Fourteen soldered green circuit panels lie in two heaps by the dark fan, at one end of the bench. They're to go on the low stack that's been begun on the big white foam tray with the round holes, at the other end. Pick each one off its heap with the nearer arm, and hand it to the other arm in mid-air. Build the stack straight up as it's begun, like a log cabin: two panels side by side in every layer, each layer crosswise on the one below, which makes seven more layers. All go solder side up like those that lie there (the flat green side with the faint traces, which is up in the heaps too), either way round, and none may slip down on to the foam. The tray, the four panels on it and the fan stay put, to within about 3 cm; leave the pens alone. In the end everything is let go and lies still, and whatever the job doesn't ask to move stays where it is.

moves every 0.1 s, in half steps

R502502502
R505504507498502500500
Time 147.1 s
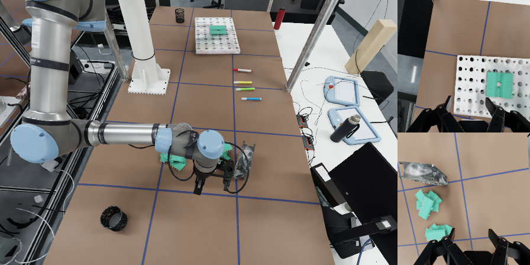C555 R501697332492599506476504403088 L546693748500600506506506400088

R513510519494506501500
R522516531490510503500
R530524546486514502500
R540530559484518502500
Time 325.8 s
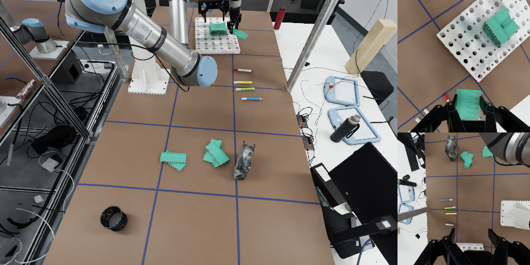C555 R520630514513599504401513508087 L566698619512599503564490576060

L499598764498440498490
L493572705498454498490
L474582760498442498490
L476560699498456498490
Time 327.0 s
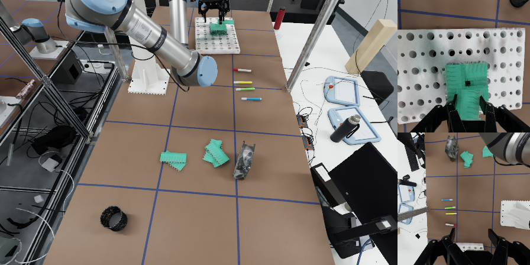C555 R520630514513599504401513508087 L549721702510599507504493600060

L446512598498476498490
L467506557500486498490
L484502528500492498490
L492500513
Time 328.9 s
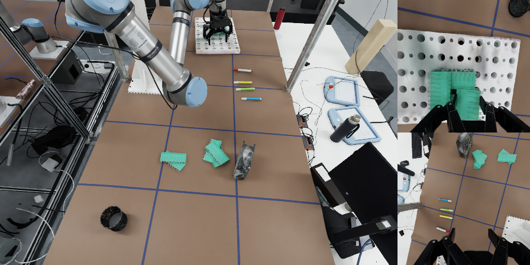C555 R526657503510600502402510483087 L543722712510599508496493600060

R507700384491444505500
R494716362491438507500
R491672384493450505500
R477694354491442507500
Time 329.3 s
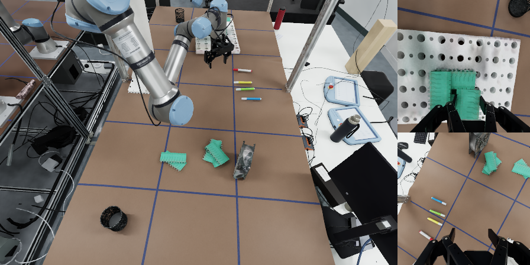C555 R527681489507600500409507460087 L543722712510599507496493600060

R457708324491434509500
R461668354493446507500
R442682322491438509500
R420686295491432509500
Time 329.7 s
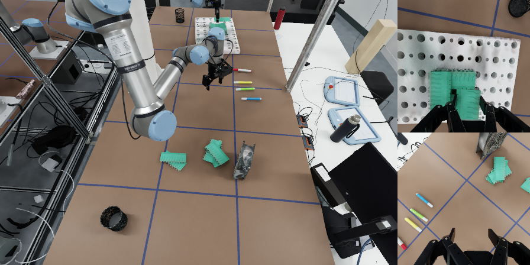C555 R522703470504600498421502439087 L543722712510599507496493600060

R431646332493446507500
R409650302493438509500
R388644281493434511500
R406610321495448509500
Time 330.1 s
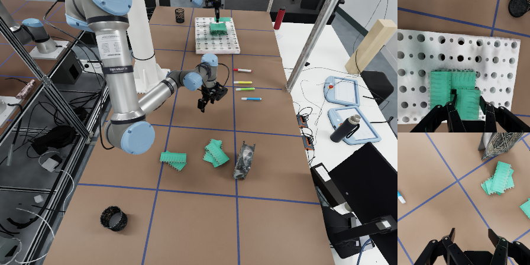C555 R512722447501600496439497421087 L543722712510599507496493600060

R387608299493442509500
R371596285493440511500
R395572328495452509500
R381564314495448509500
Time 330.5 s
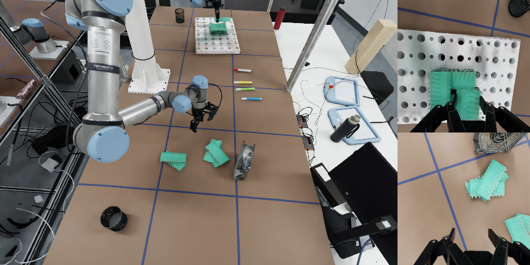C555 R498734423498600493459493409087 L543722712510599507496493600060

R372550311497446510500
R363540304497444510500
R362528308497446510500
R372516327497452510500
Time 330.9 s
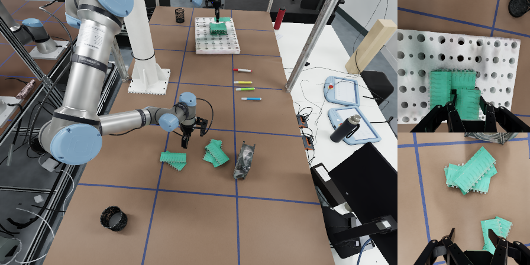C555 R483739401496600491481491402087 L543722712510599507496493600060

R395506359497460508500
R422500395499470506500
R449498434499482504500
R471498462498490502500
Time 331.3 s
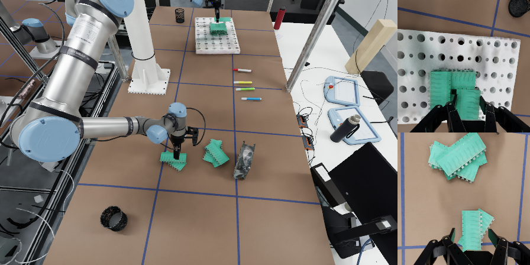C555 R472739387494599490495490401087 L543722712510599507496493600060

R485500480
R493500491
R497500494
hold
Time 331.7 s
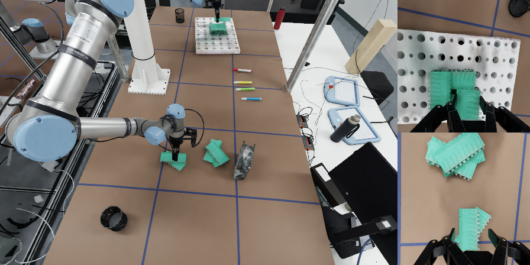C555 R471739385494599489496489401087 L543722712510599507496493600060

hold
hold
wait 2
R508506503500500500478 L490504499
R515512504500498500478 L482508498
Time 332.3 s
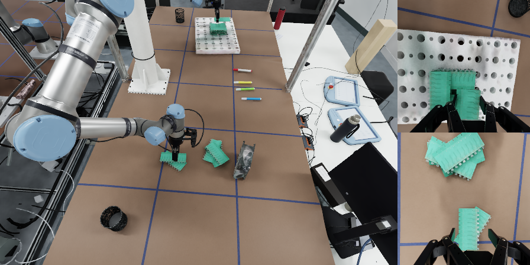C555 R471740385494599489496489401087 L543722712510599508496493600060

R519516504500498500478 L473512497
R523520505 L469514496
R523520505500500500490 L469514496
R521516505 L473512495498502500490
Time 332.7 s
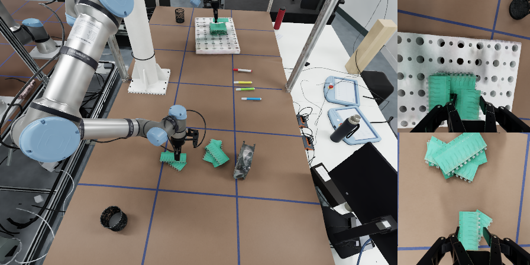C555 R473742385494599489497489401065 L539724712510599507495493600060

R517516504 L477512497
R514516502 L481514496
R510518503 L483514496
R510518503 L486516498
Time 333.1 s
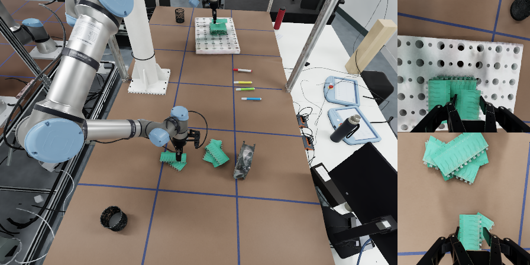C555 R475744385494599489497489401065 L537725711510599507496494600060

R508516503 L486516500
R508516503 L488516500
R506514503 L488514500
R506514503 L490514499
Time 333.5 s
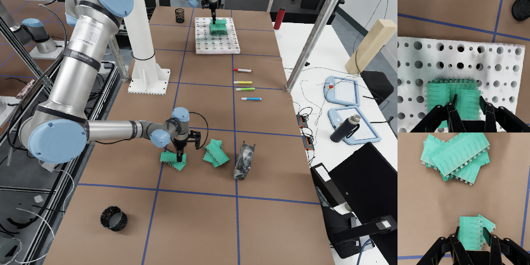C555 R476745385494599489497489401065 L536727711510599506496494600060

R506512503 L490512499
R504510503 L492512499
R504510503 L492510499
R504508503 L492510499
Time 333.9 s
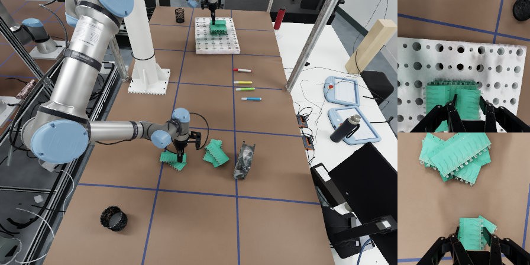C555 R476747385494599489497489401065 L535728711510599506496494600060

R504508503 L492508499
R504508501 L494508499
R502508502 L496508501
R502508502 L498508500
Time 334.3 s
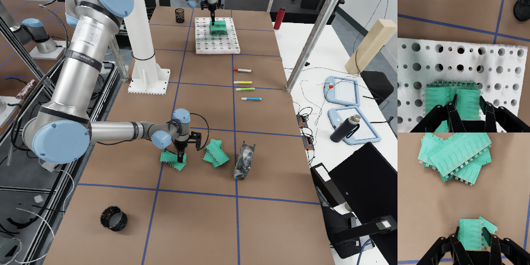C555 R476747385494599489497489401065 L534729711510599506496494600060

R500508502 L500508500
R500508502 L500508500
R501508504 L500508498
R501508504 L502508498
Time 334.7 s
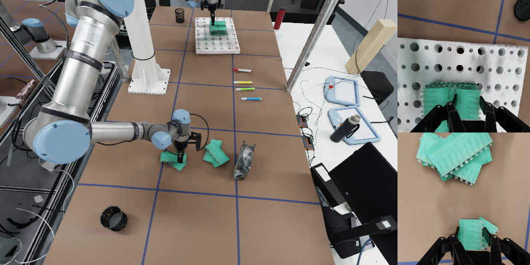C555 R476748385494599489497489401065 L534730712510599507496494600060

R503508504 L502508498
R502508502 L502508498
R502506502 L502506498
R500504502 L502506498
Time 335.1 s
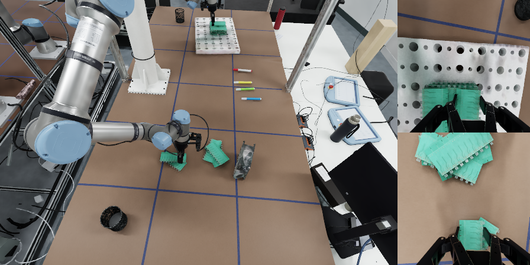C555 R476749385494599489497489401065 L534730712510599507496494600060

R500504502 L501504496
R501502504 L501502496
L501502496
hold
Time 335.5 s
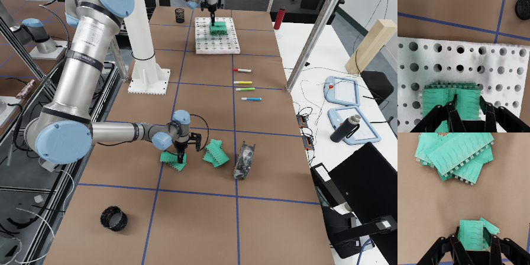C555 R476749385494599489497489401065 L534731711510599507496494600060

hold
hold
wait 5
R500500500 L500500502500500502514
R500498500 L500500502500500502511
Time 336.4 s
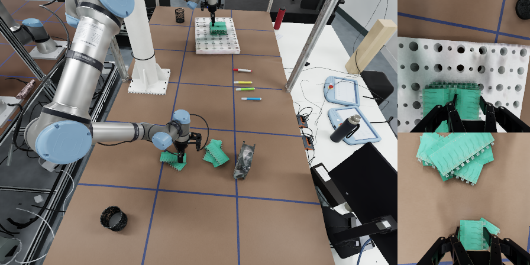C555 R476749386494599489497489401066 L534731711510599507496494600060

L500500502500500502511
L500498502500500500511
R500498500500500498493 L500498500500500500508
R500498500500498498493
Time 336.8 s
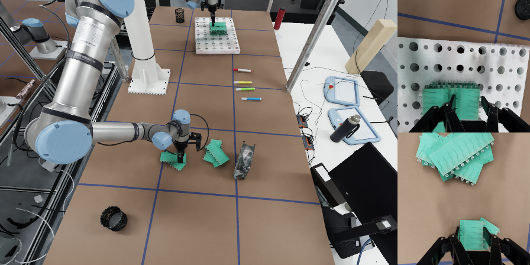C555 R477749386494599489497489401066 L534731711509599507496494600071

R500486500500498498493 L500486500
R500472500 L500472498
R504444518502506500466 L497446476500508500509
R511420535502514500467 L496424456500514500509
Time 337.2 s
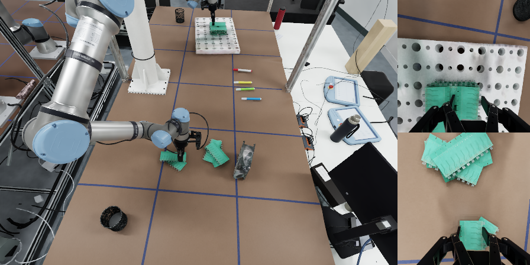C555 R477746387495599489497489401060 L534728710510599507497494600071

R521400570504526501467 L493408418500526500517
R529388597504536499467 L491400388500536500517
R536382618506544499490 L488396364502544502510
R542380634506548499490 L488394348502548502508
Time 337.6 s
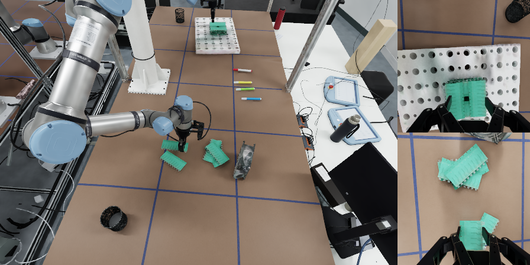C555 R480733397494599492484491402060 L534716699510599505510493599087

R534408604506538499490 L490420378502538502500
R535406608506538499490 L489420374502540500500
R535404612506538499490 L489420370502540500500
R539396624506542497490 L489412356502544500500
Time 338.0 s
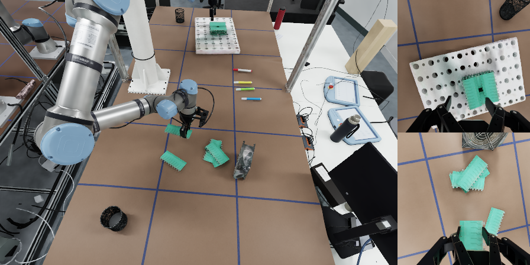C555 R484722411493600495468493406060 L533706683511599505527493596087

R542388636506546497490 L487406344502548502500
R532412607506536497490 L490426378500538502500
R535408608506538497490 L490424376500540502500
R535406612506540497490 L489420372500540500500
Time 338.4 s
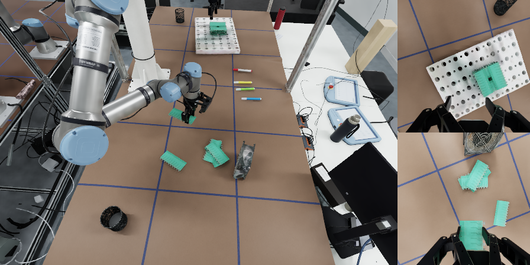C555 R489710425494600499452496412060 L532696667511599503543492590087

R541396624506544497490 L487412358502544500500
R542388636506546497490 L487404344502548500500
R534410604504536497490 L490424378502538500500
R535408608504538497490 L489422374502540500500
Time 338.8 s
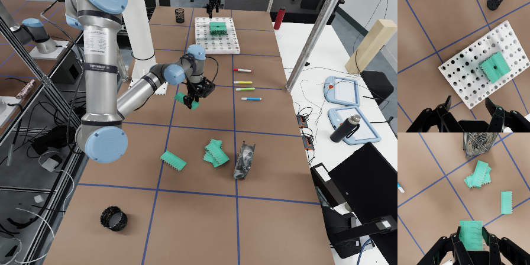C555 R493698440495600502438498422060 L530686650511599502559492581087

R535406612504538497490 L489420370502540500500
R539396624505542495490 L487412358502544500500
R542388636505546495490 L488406346502548500500
R534410604503536496490 L488426379502538500500
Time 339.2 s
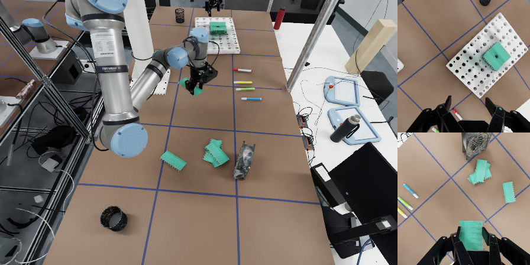C555 R498686454497600504426501433060 L529676634512599501572491569087

R535408608503538496490 L487424375502540500500
R537404612503540496490 L487420371502540500500
R541396624503544496490 L487412358502544500500
R544386633503546496490 L488404346502548500500
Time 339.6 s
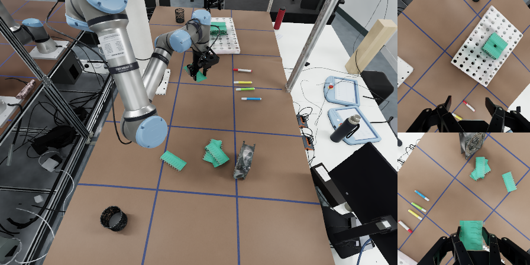C555 R502675468500600506416503446060 L528666619512599500582491556087

R534412604503536496490 L490424378500538500500
R536410606501538496490 L489422374502540500500
R537406610501538496490 L489422370502540500500
R541396624501544494490 L487414358502544500500
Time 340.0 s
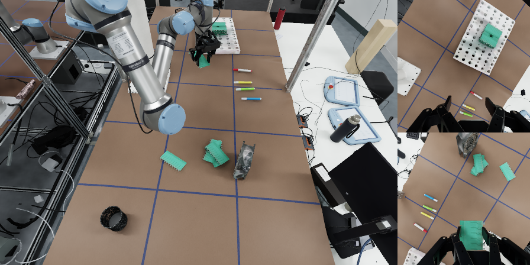C555 R507664481503600507408505461060 L527656603512599498591490541087

R544388635501546494490 L488406346502548500500
R534412606501536496490 L490426378502538500500
R533410611501538496490 L489422374502540500500
R535406612501538496490 L489420370502540500500
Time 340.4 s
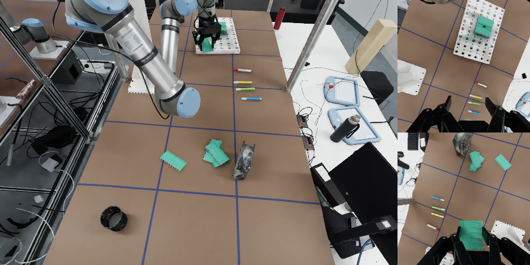C555 R511652495506600507403508477060 L526646587511599497596490525087

R539396624501542494490 L487412356502544500500
R542388636501546494490 L487404344502548498500
R532412607501536494490 L488426379500538498500
R533410611501536496490 L487424375500536498500
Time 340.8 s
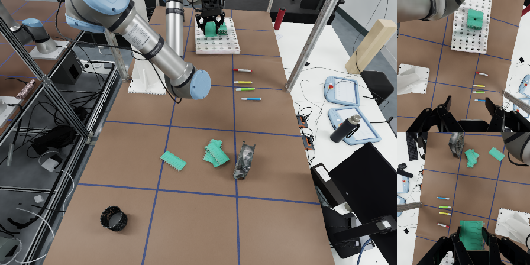C555 R516640510510599506401510494060 L525636571511599496599489507087

R535406614499534496490 L489420370500536500500
R533410611499528496490 L489424374500530500500
R532414605500522498490 L490426380500524500500
R522436576500514498490 L490446412500516500500
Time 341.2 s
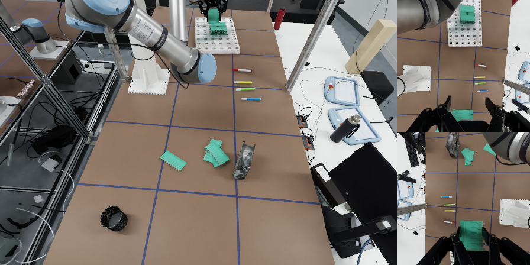C555 R520629523512599504401512506060 L524627557511599494599489495087

R515458551500508500490 L492466443500508500500
R508476527 L494482467
R504488514 L496492482
R501494506 L497498490
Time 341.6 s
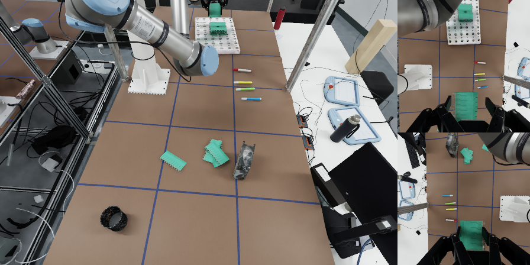C555 R521626527513599504401512508060 L524623551511599494599489492087

R501496504 L497500494
L499500496
hold
hold
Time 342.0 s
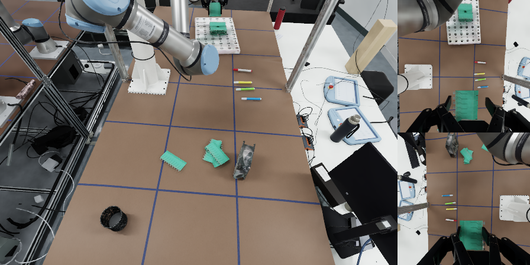C555 R521625528512599504401512509060 L523623551511599494599489492087

hold
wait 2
L500502500500500500485
L500504498500500500485
L498506498500498500485
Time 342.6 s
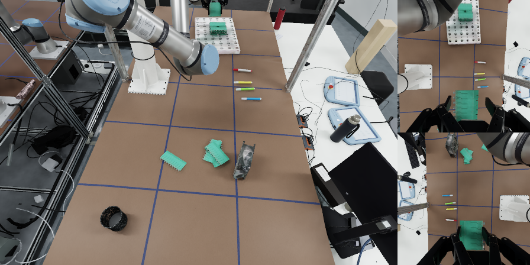C555 R522625528512599504401512509060 L523623551511599494599489492081

L497508496
L497508496
L499508496
L499508496500496500500
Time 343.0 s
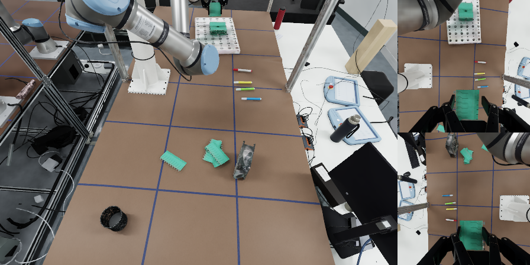C555 R521625528512599504401512509060 L523624550511599494599489493072

L499508496
L499508496
L500508498500496500500
L500508498
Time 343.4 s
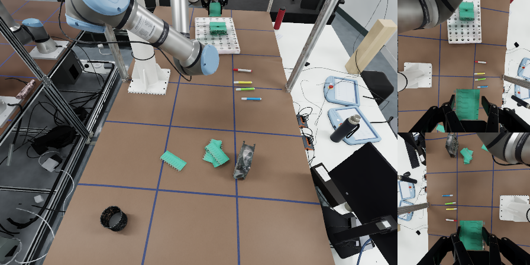C555 R522625527512599504401512509060 L523625549511599494599489494072

L500508498
L500508498
L500506500
L500504500500498500460
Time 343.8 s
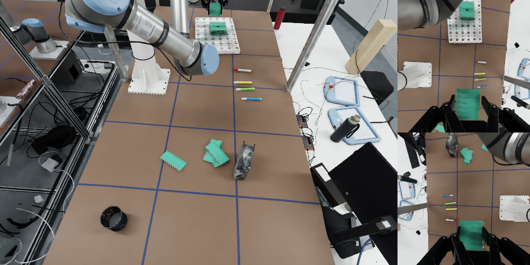C555 R522625527512599504401512509060 L523625549511599494599489495072

L500504500500498500460
L500504502500498500460
hold
R500502500500500500528 L500502502500500500466
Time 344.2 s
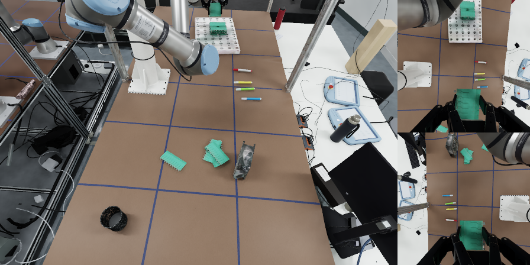C555 R522625527512599504401512508060 L523625549511599494599488496060

R500502500500500500528 L500502502500500500467
R500500500500500500528 L500502502500500500467
R500502500500500500528
R500500500500500500525
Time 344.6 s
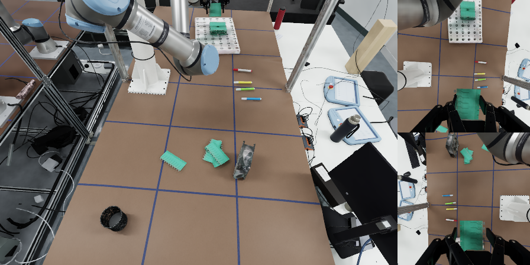C555 R522625527512599504401512508083 L523626549511599494599488496060

R500500500500500500508
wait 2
L504506501
L520524512
L544554528502500502490
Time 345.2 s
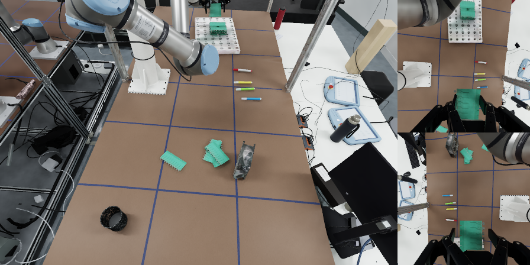C555 R522625527512599504401512508087 L524627549511599494599488495060

L573592551503500504490
L604630583503498506490
L627666620503498508490
L605636605503498508490
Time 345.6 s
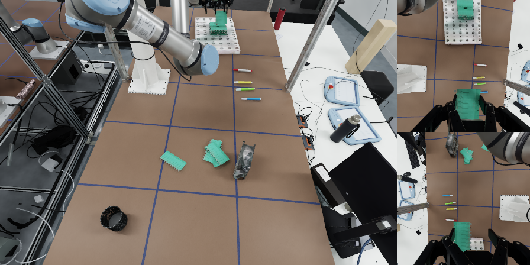C555 R522625527512599504401512508087 L534641558509599495599491496060

L615658638503498508490
L620678678503496510490
L597646653503498508490
L601668698501496508490
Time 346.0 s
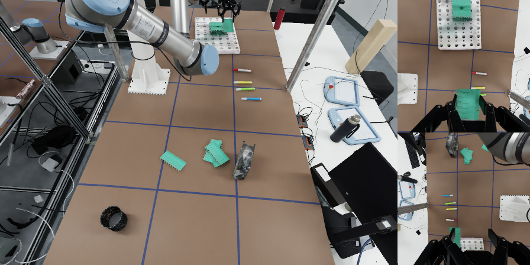C555 R522625527512599504401512508087 L547660575506600496600494496060

L571624656501498506490
L572650708499496508490
L552612665499496506490
L550640723499496508490
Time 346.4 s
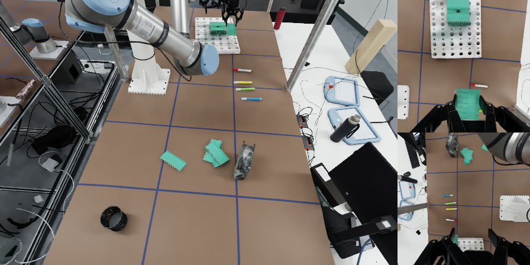C555 R522625527512599504401512508087 L556677596503600496600497498060

L535606677499496506490
L527630736499496506490
L516598685499496504490
L502618744497496506490
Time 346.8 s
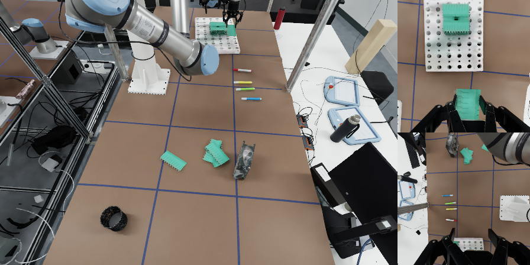C555 R522625527512599504401512508087 L559691621500600496600500499060

L497588690499496504490
L476604743497496506490
L477578689497496504490
L454588734497496506490
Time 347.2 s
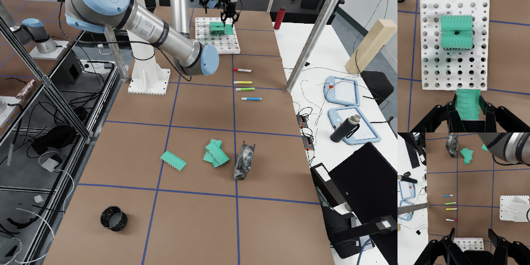C555 R522625527512599504401512508087 L558703646498600494600502501060

L428592764495496507490
L436574718497496504490
L416572733495496505490
L403564725495496505490
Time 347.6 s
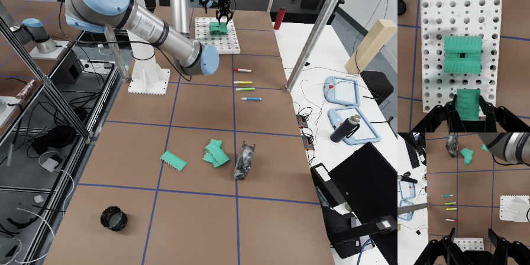C555 R522625527512599504401512508087 L550713674495600493600505502060

L392558718495496505490
L394548694495496505490
L414534646494496503490
L442522596
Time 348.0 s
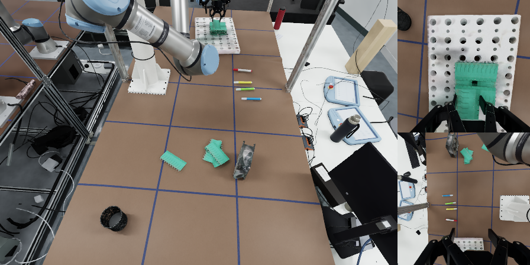C555 R522625527512599504401512508087 L538719697494599490600507503060

L465512557
L482506531
L492502515
L497500508
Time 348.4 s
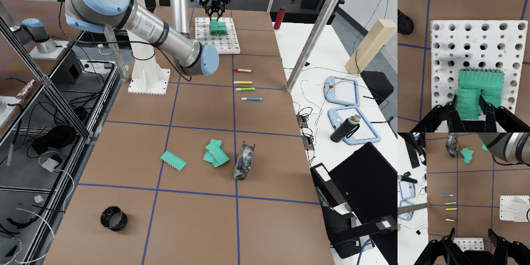C555 R522625527512599504401512508087 L535720702494599489600507504060

L501500504
hold
hold
hold
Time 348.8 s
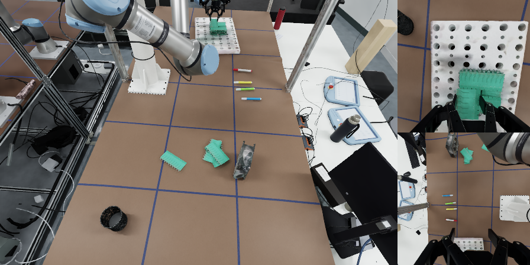C555 R522625527512599504401512508087 L535720703494599489600507504060

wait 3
R502504498
R505516495500506500500
R511536490500510500500
R518562483502518502500
R523590475502526502500
R530616466503534504500
